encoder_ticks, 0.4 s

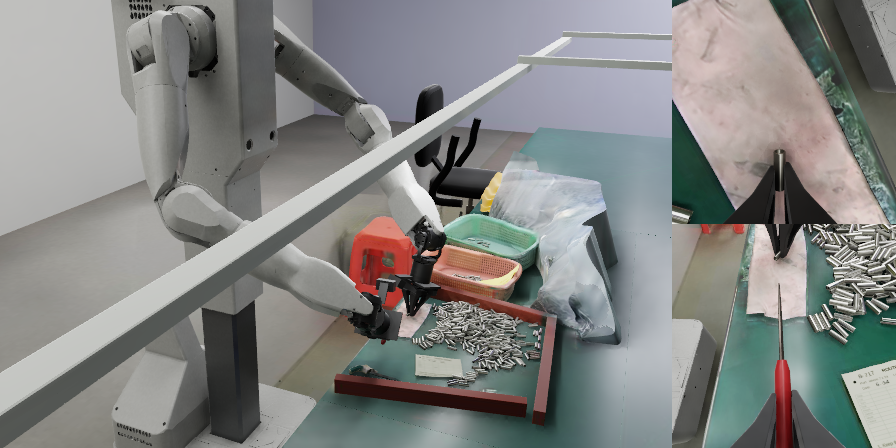R joints -24 -28 36 54 0 16 69, 566 -164 86, -4 79 -62, 100 5 0, 10. L joints 48 23 -88 -55 -7 1 54, 554 67 22, -13 -24 -96, -89 45 0, 6. Torso joints -124. Base. Camera 1042 -1500 873, -39 85 -34, 91 42 0
1780,1730,2459,2663,2046,2228,2833,10,2592,2315,1043,1424,1972,2059,2667,6,-124,0,0,2048

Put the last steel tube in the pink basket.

1780,1730,2459,2664,2046,2228,2832,0,2593,2317,1043,1424,1972,2060,2669,0,-124,0,0,2048
